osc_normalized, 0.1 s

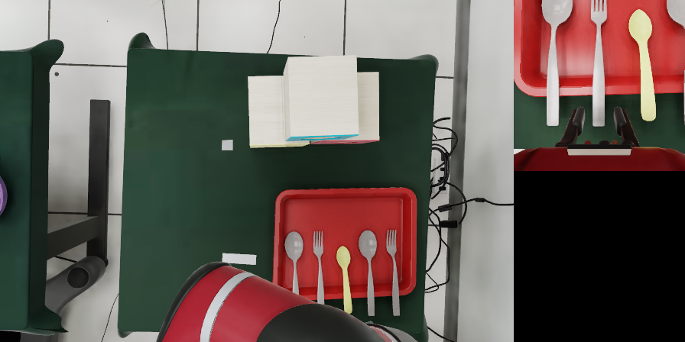R 316 -130 54, 28 0 -96, 1 -100 0, 34. Camera 666 35 1050, -2 -1 -100, -1 -100 1

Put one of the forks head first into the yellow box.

[0.005, 0.000, -0.019, 0.000, 0.000, 0.000, -0.31]
